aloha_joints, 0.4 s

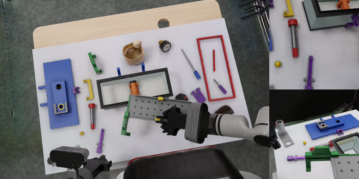R joints 3 81 -146 -115 53 27 -28, 189 -55 167, 22 67 -71, 94 -34 -2, 10. L joints 12 -79 162 126 1 -47 -63, 99 152 111, 25 -32 -91, -25 -93 26, 0. Camera 155 35 984, 18 -3 -98, -17 -98 0
[0.205, -1.380, 2.819, 2.207, 0.019, -0.820, -1.092, 0.00, 0.061, 1.409, -2.542, -2.003, 0.921, 0.478, -0.487, 0.16]

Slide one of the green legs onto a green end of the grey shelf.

[0.508, -1.366, 2.786, 2.115, 0.211, -0.585, -1.061, 0.00, 0.319, 1.330, -2.732, -1.890, 1.294, 0.318, -0.767, 0.00]
